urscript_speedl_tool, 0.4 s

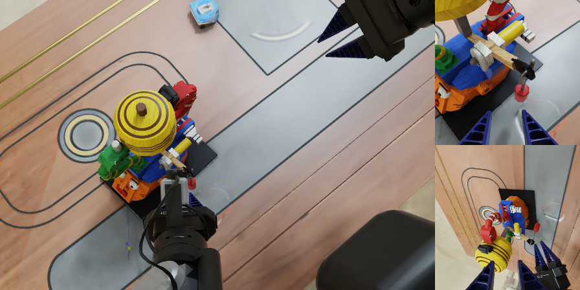R 173 837 468, -54 84 7, 52 40 -75, 24. L -66 1074 287, -5 64 76, 100 0 7, 32. Camera 1201, 0 94 34, 100 0 0

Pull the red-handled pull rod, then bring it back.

speedl(in_tool([-0.001, -0.001, 0.000, 0.00, 0.00, 0.00]), a=5) # right
rq_move(199) # right
speedl(in_tool([-0.008, 0.015, 0.025, -0.02, -0.01, 0.13]), a=5) # left
rq_move(177) # left
